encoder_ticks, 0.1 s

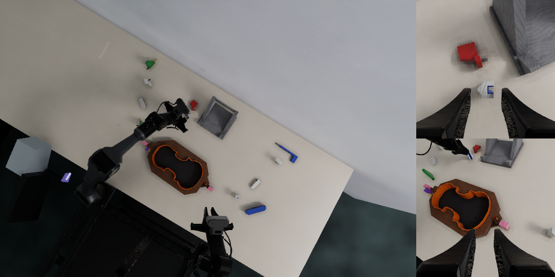R joints 6 54 -46 31 54 -26, 224 -184 244, 50 48 -73, 42 -86 -28, 21. L joints -16 130 -98 -11 36 18, 526 132 65, 45 -22 -87, -44 -90 0, 38. Camera 399 -84 1314, 7 5 -100, 50 -86 -1
2115,2662,1529,2398,2666,1757,21,1866,3527,928,1921,2454,2252,38

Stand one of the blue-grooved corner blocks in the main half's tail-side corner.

2115,2662,1529,2399,2666,1757,22,1864,3552,912,1921,2447,2250,38
